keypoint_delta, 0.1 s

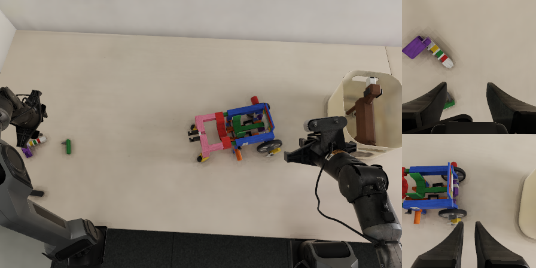R 265 678 249, -10 78 61, 99 0 16, 13. L -478 791 346, -12 98 18, 14 -16 98, 49. Camera 878, 0 93 37, 100 0 0

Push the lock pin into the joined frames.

R500500500504500501496500499 L487498484539510482581497471
